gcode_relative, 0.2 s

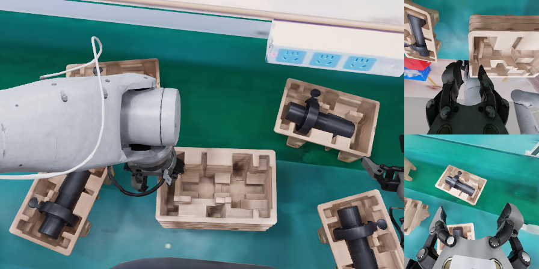R 460 -341 229, 79 23 -56, 28 -96 0, 121. L 343 102 265, -12 -1 -99, 9 -100 0, 33. Camera 186 2 1042, 31 4 -95, 12 -99 0

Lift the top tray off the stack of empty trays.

T2 G91 G1 X0.1 Y0.5 Z0.1 A0.1 B-0.1 C0.0 S32.0
